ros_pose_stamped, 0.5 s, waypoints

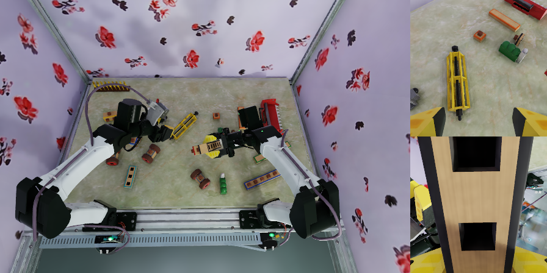R 217 -74 218, -6 92 -38, -87 -24 -43, 31. L 324 83 199, 49 -63 -60, -75 -66 8, 57. Camera -121 -44 912, 48 -3 -88, -2 -100 2
right_pose: {position: {x: 0.2167, y: -0.0737, z: 0.2176}, orientation: {x: -0.726, y: 0.405, z: 0.301, w: 0.467}}
right_gripper: {position: 0.0313}
left_pose: {position: {x: 0.3240, y: 0.0829, z: 0.1994}, orientation: {x: 0.821, y: -0.352, z: 0.394, w: 0.216}}
left_gripper: {position: 0.0570}

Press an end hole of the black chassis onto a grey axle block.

right_pose: {position: {x: 0.2168, y: -0.0737, z: 0.2175}, orientation: {x: -0.726, y: 0.405, z: 0.300, w: 0.467}}
right_gripper: {position: 0.0000}
left_pose: {position: {x: 0.2508, y: 0.0190, z: 0.2612}, orientation: {x: 0.551, y: -0.482, z: 0.607, w: 0.309}}
left_gripper: {position: 0.0573}
